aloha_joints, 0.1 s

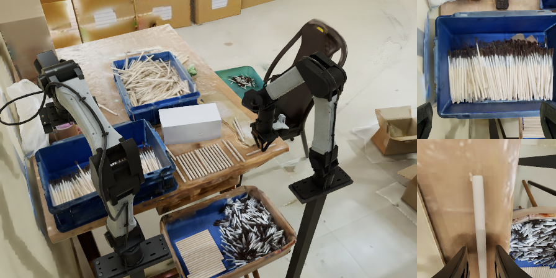R joints 15 101 50 -40 0 104, 261 -256 18, 0 1 -100, -100 -3 0, 26. L joints 13 76 98 -84 6 10, 273 373 344, 48 0 -88, 1 -100 0, 98. Camera -587 363 981, 68 -31 -67, -42 -91 0
[0.225, 1.327, 1.711, -1.461, 0.106, 0.182, 1.00, 0.269, 1.759, 0.878, -0.691, -0.007, 1.810, 0.26]

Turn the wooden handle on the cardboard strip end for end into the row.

[0.225, 1.327, 1.711, -1.461, 0.106, 0.182, 1.00, 0.215, 1.687, 0.880, -0.689, 0.002, 1.714, 0.27]
